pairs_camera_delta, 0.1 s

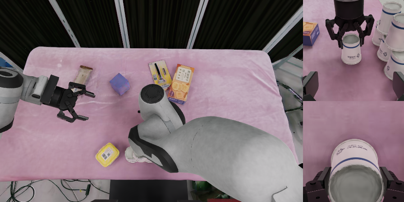R 3 104 817, 0 39 92, 1 92 -39, 54. L -237 23 685, 85 31 42, -16 92 -36, 85. Camera 863, 1 -37 -93

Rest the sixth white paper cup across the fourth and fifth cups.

R: position x=-3 y=-2 z=+9 rotation rx=+1.1 ry=-0.5 rz=+0.4 grip=+1 | L: position x=+0 y=+0 z=+0 rotation rx=+0.0 ry=+0.1 rz=+0.1 grip=+1
